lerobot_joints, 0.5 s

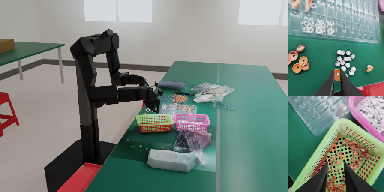R joints -39 31 40 -76 -47 35 68, 499 -163 113, 23 37 -90, 86 -50 2, 28. L joints 0 -17 -26 112 34 41 -58, 366 134 65, 55 -26 -80, 13 -91 39, 10. Camera 989 -1731 815, -32 88 -34, 94 34 0
{"right_j1.pos": -39.0, "right_j2.pos": 30.6, "right_j3.pos": 40.2, "right_j4.pos": -76.4, "right_j5.pos": -46.6, "right_j6.pos": 35.1, "right_j7.pos": 67.8, "right_grip.pos": 28, "left_j1.pos": 0.0, "left_j2.pos": -16.7, "left_j3.pos": -26.3, "left_j4.pos": 111.7, "left_j5.pos": 34.0, "left_j6.pos": 41.0, "left_j7.pos": -58.2, "left_grip.pos": 10}

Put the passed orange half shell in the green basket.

{"right_j1.pos": -34.9, "right_j2.pos": 30.5, "right_j3.pos": 39.4, "right_j4.pos": -76.0, "right_j5.pos": -46.8, "right_j6.pos": 47.3, "right_j7.pos": 49.9, "right_grip.pos": 30, "left_j1.pos": -0.1, "left_j2.pos": -11.5, "left_j3.pos": -15.8, "left_j4.pos": 109.9, "left_j5.pos": 55.4, "left_j6.pos": 28.9, "left_j7.pos": -52.9, "left_grip.pos": 6}
